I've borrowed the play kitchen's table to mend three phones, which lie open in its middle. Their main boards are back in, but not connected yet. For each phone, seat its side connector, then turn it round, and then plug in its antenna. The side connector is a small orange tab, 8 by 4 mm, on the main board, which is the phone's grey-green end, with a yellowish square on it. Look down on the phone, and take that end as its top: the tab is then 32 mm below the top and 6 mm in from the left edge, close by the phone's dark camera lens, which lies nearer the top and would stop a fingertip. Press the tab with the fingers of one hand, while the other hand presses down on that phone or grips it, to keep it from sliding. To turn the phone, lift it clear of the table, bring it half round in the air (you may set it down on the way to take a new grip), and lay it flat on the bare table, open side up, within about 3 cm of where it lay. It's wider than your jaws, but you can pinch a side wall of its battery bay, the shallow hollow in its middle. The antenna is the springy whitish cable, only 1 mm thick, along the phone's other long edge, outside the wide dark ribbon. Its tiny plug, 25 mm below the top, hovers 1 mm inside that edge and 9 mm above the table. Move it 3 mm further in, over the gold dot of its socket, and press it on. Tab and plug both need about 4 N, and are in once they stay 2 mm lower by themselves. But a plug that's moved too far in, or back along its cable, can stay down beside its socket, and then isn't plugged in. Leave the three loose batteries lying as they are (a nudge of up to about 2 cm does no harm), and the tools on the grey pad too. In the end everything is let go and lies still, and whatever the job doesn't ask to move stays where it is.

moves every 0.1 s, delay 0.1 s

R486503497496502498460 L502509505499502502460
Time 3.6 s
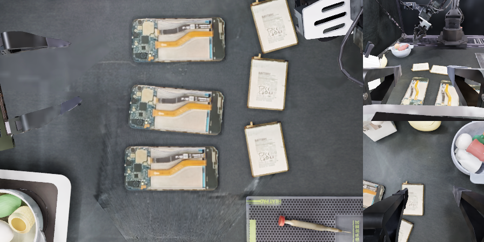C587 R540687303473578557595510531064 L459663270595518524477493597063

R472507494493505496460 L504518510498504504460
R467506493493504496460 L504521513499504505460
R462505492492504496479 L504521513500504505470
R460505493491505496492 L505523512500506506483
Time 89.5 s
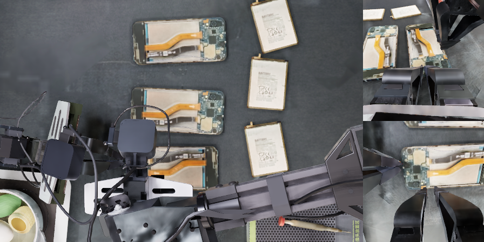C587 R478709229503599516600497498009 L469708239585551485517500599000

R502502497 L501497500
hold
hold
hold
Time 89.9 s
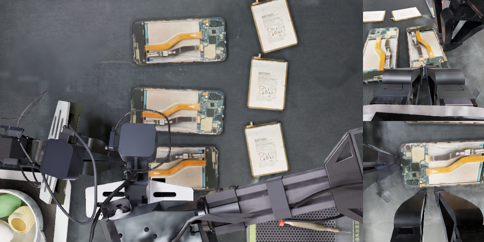C587 R478709228503599516600497499009 L469707239585550486517500599000

hold
R500504500 L504505500
R499506500 L508508500
R499506499 L509511500
R498503499 L506509500
R498502499 L502510500
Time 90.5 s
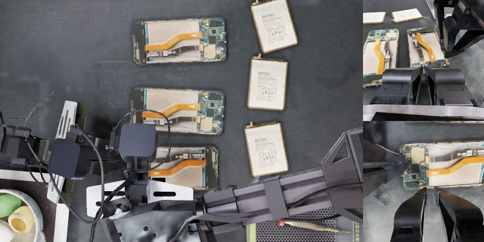C587 R478711228504599516600496499009 L472709239586549486516500599000

R499502499 L501511500
R499501499 L501511501
R499501499 L498511500
R499502499 L497511500
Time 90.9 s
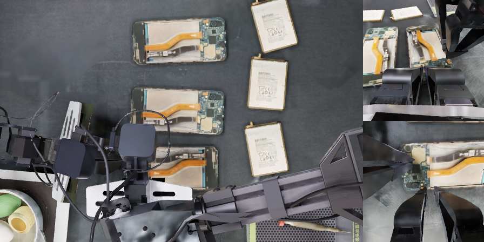C587 R478712228504599516600496499009 L473711239586549486516500599000

L497510500
L497507500
L497506500
L496507500
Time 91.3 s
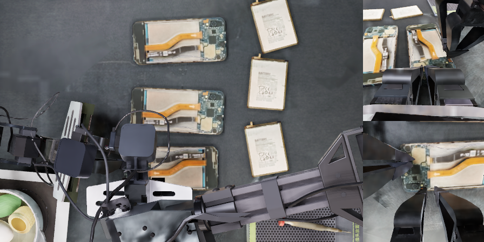C587 R478712228504599516600496498009 L473712239586548486517500599000

L497506500
L496507500
L496506500
L496506500
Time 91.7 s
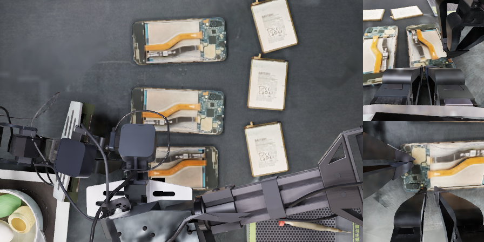C587 R477712227504599516600497499009 L473712239587548486517500599000

L496506501
L496506500
L496506500
R500501500 L497506500
R501503501 L497505500
R501504501 L497505500
R502506501 L497505500
R504507501 L497505500
R505508502 L497505500
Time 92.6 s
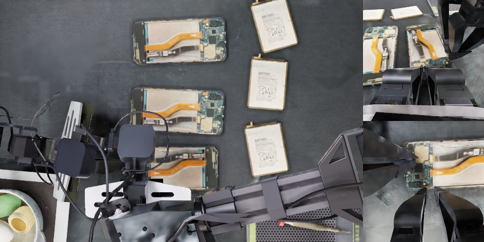C587 R477713227502599515600498499009 L473712239587548486517500599000

R506508502 L496506500
R506507502 L497505500
R506506502 L497505500
R505505502 L497505500
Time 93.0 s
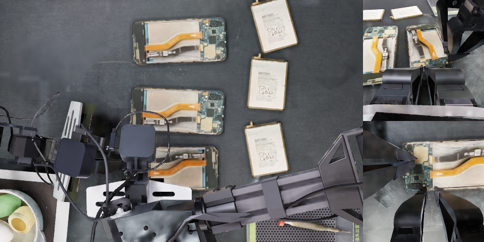C587 R477714227502599515600498499009 L473712239587548486517500599000

R505504502 L497505500
R505504502 L496506500
R505505502 L497505500
R505504502 L497505500
R505504502 L497505500
R506505502 L497505500
R506501502501499498500 L497500500
R506496501501498498500 L496494500
R508494502501493498500 L488487502
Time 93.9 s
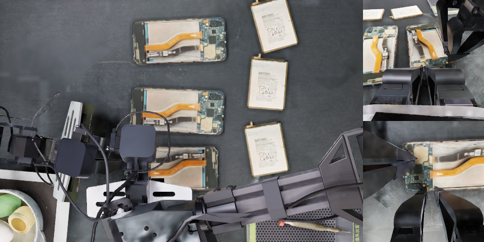C587 R477713227502599516600498499009 L473712239586550486516500599000

R509493501500488498500 L481481503
R509491500500485499500 L472478507
R508490499500484500500 L466478510
R506490499500488501500 L472485508
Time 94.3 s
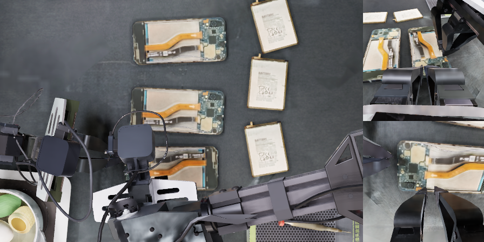C587 R480713228502599517599495515009 L465704241586549486517500599000

R506490499500488501500 L472486512500497501540
R507491500500487501500 L469485515500495501540
R506491500500488501500 L472487514501495500540
R504492500500480499500 L471488516501495501533
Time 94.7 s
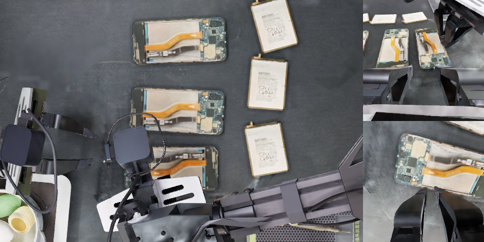C587 R482711227499599516595496530009 L457698246587549489512500599044

R503494500501471496500 L468487518501495501520
R502495501501474496500 L472489518501495501508
R501495500501476496500 L474492517501495502500
R501495500500477497500 L476494514501495502500
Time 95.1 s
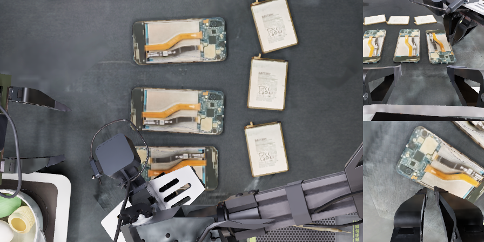C587 R482711227498599517580491559009 L448692251587548495505501600063

R501495501500480497500 L478495513501496502500
R500495500500484498500 L481497510500497502500
R501495500500487498500 L484499509501497503500
R500496500500477496500 L490502505501499503500
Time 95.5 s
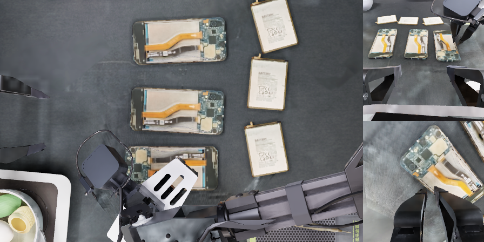C587 R483711228498599517565488575009 L442688255588548500500500600063

R501495500501465494500 L494505501
R502496499499468499500 L497506501
R503497497496477504500 L497506500
R505497498494482507500 L498506500
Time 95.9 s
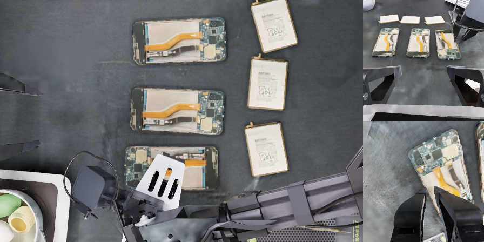C587 R483711228495599515532487594009 L441688256587548500500500600063

R506496499494482507500 L498506500
R506496500493483506500 L498505500
R506497501493484506500 L499503500
R505499503494488505500 L499502500
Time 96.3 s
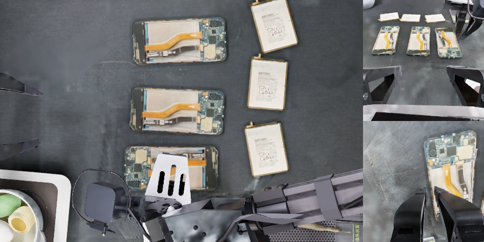C587 R485711225486599505509496600009 L441689256587550500500500600063

R504501504495491504500 L499502500
R503500505496495502500
R501498504498499501500
R500497504
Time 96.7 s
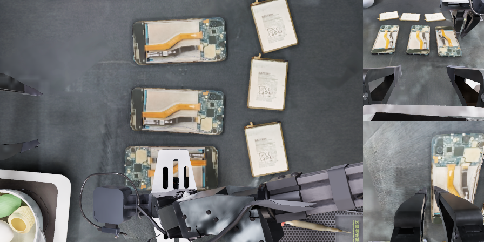C587 R486713226483599500500500600009 L440689256587550500500500600063

R500496504
R500496504
R500496504
R500498503
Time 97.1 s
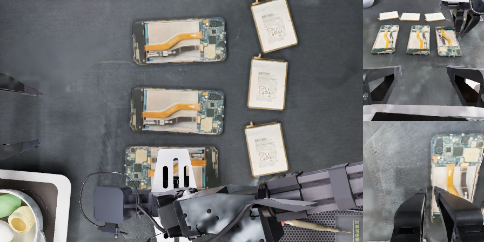C587 R486712226483598500501500600009 L440689256587550500500500600063

R501499503
hold
hold
hold
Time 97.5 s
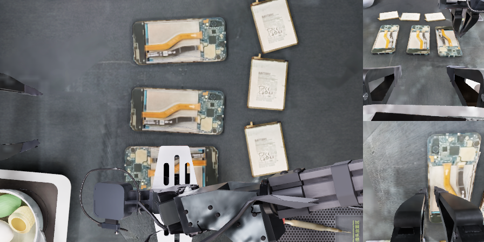C587 R486712227482598500501500600009 L440689256587550500500500600063

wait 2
R500504500
R499506500
R500507500
R500510500
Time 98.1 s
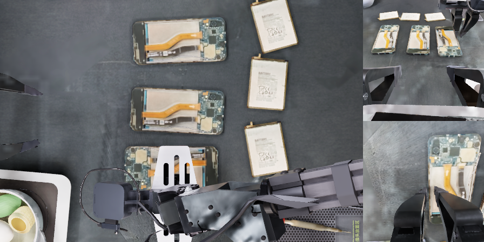C587 R486712227481598500501501600009 L440689256587550500500500600063

R501513501
R502514501
R503512501
R503510500
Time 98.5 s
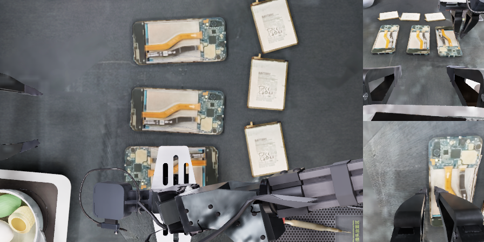C587 R485713227480598499501501600009 L440689256587550500500500600063

R503510501
R503510501
R503510501
R502507501
R501504501
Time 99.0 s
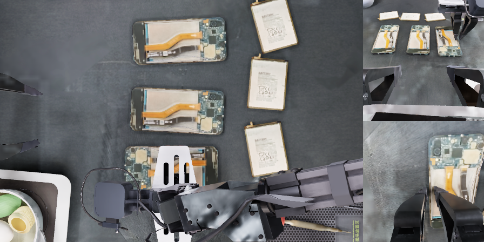C587 R486715227482598500501500600009 L440689256587550500500500600063

R501502500
hold
hold
R500501500500500500491
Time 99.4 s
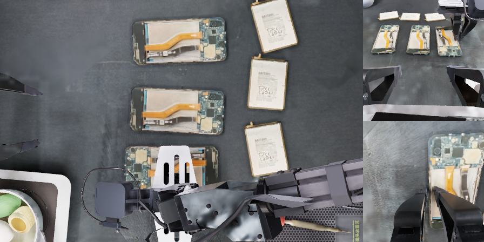C587 R486715227482598500501500600009 L440689256587550500500500600063

R500501500500500500491
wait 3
R500494499
R500488500
R500481500
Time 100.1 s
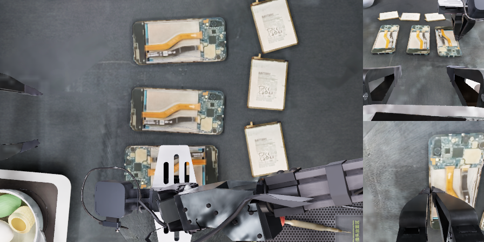C587 R486715227483599500501500600001 L440689256587550500500500600063

R498475499
R495476499
R492479498499500504500
R492481498499500504500
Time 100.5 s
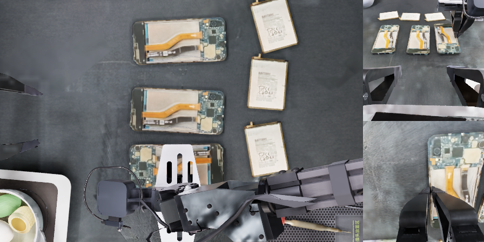C587 R488713228486599501502499600001 L440689256587550500500500600063

R492482498499500504500
R491482498499500504500
R491482498499499505500
R494487498499500503500
R497493499
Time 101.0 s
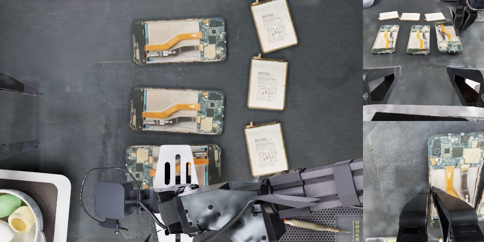C587 R487710227483599500501500600001 L440689256587550500500500600063

R498497500
R499498500
hold
hold
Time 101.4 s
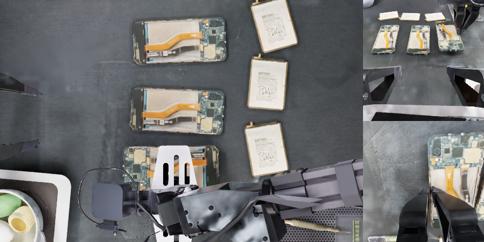C587 R486709227483598500501500600001 L440689256587550500500500600063

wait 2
R502500500500492500500
R504500500500483501500
R507501501500480500500
R510504502500480499500
R511504503500480499500
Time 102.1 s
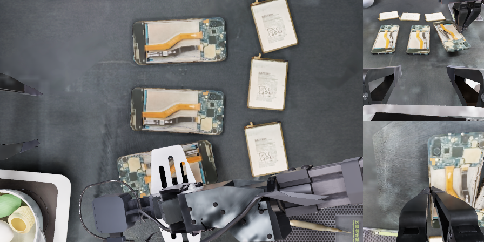C587 R487708226482598496477500597001 L440689256587550500500500600063

R511504503500480499500
R511504504500480499500
R510504504499481498500
R510505505499481498500
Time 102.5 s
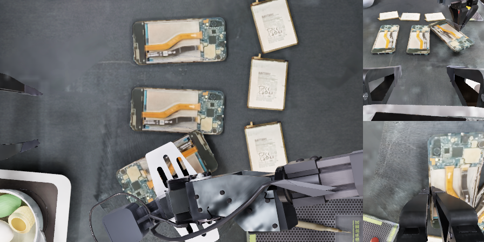C587 R489708227483598491451499587001 L440689256587550500500500600063

R511505505500481498500
R511505505500480498500
R511505505500480498500
R511506505499480498500
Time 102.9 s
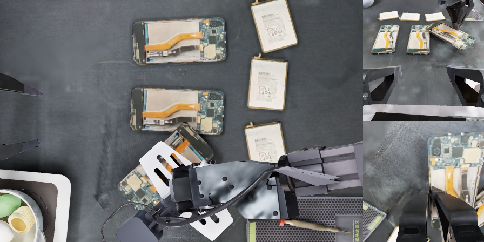C587 R491707229485598488429498570001 L440689256587550500500500600063

R511506506499481497500
R510506506500481497500
R510505506500481497500
R509505506499480498500
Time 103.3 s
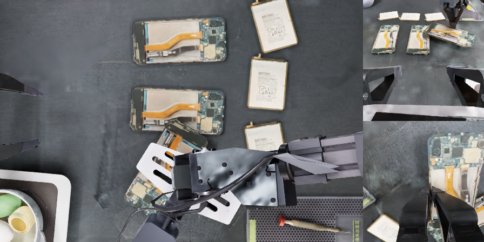C587 R492708231489598485412498548001 L440689256587550500500500600063

R509505506499480498500
R507505507499481498500
R508505507500481497500
R506504506499480498500
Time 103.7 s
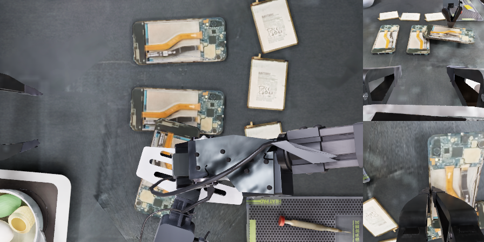C587 R494708233494598483403498522001 L440689256587550500500500600063

R504505506499480498500
R504506506499480497500
R504508506500481497500
R504510506500480497500
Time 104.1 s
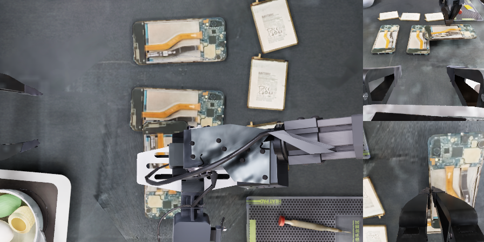C587 R494706236497598482400496495001 L440689256587550500500500600063

R504511507500480497500
R503510507500480496500
R503510507500480496500
R503510507500480496500
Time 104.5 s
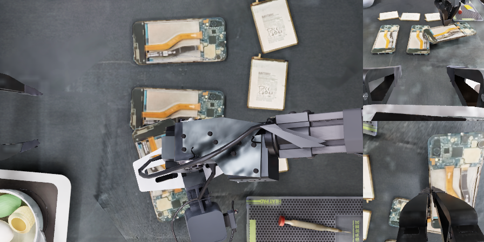C587 R493706238502599483406496467001 L440689256587550500500500600063

R503511507500480496500
R502511507500480496500
R502511506500480496500
R502510506500480496500
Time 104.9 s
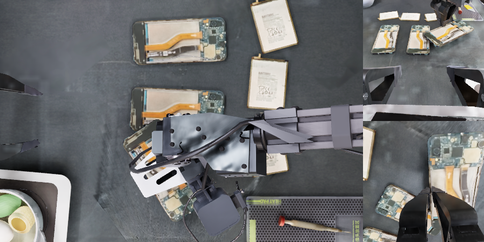C587 R492706240506599485418497443001 L440689256587550500500500600063

R501510506500480496500
R501510505500480496500
R501511505500480496500
R500510505500479496500
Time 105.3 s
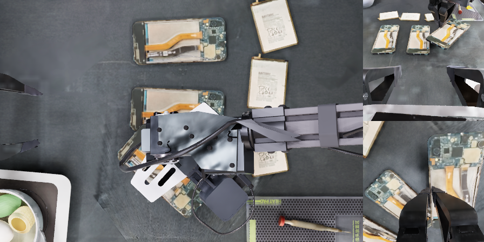C587 R490706242510599488437497423001 L440689256587550500500500600063

R501510505500479496500
R500510504500480496500
R500511504500480496500
R500511503500479496500
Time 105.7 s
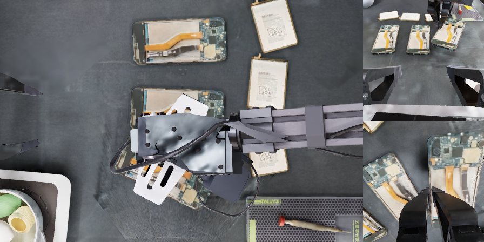C587 R488706243513599492460497408001 L440689256587550500500500600063

R500511503501480496500
R499511502501480496500
R499512501501480496500
R501515499500483496500
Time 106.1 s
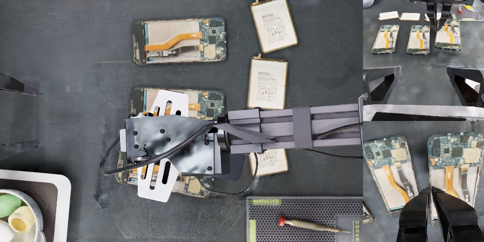C587 R486706245514599496485499401001 L440689256587550500500500600063

R502517497500487497500
R504518495500492497500
R504518495500496497500
R505518496501498496500
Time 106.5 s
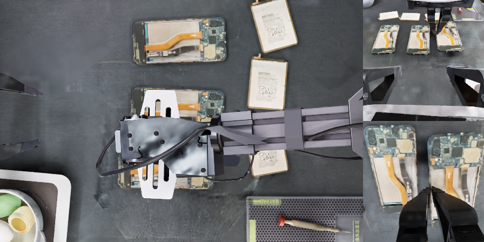C587 R485709245514599498496498400001 L440689256587550500500500600063

R506518496501499496500
R506519495500499496500
R506518495500499497500
R506516495500499497500
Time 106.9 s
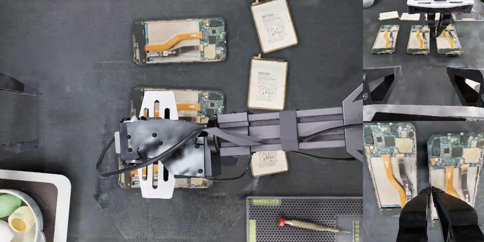C587 R485711245514599499497499400001 L440689256587550500500500600063

R508514496500499496500
R509514496500499495500
R509513496500499495500
R509513496500499495500
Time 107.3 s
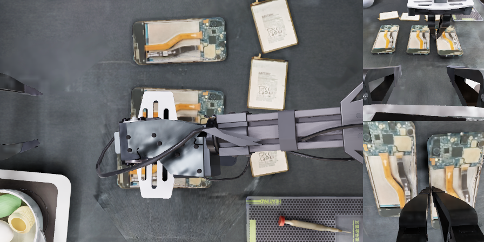C587 R484712245514599499497499400001 L440689256587550500500500600063

R508511496500499496500
R507509496500500497500
R505506497
R504504499
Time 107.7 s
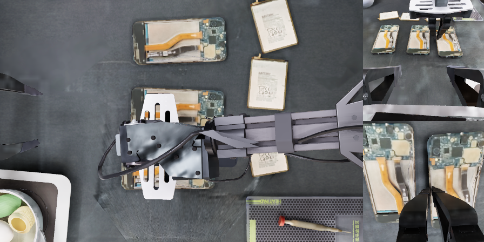C587 R486714244517599499498499400001 L440689256587550500500500600063

R502502500
R502502500
hold
hold
hold
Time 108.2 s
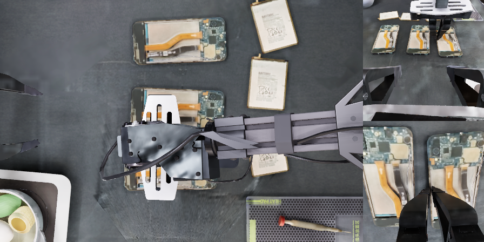C587 R486715244517598499497499400001 L440689256587550500500500600063

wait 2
R500499500500500500514
R500499500500500500509
R499499500500500500505
hold
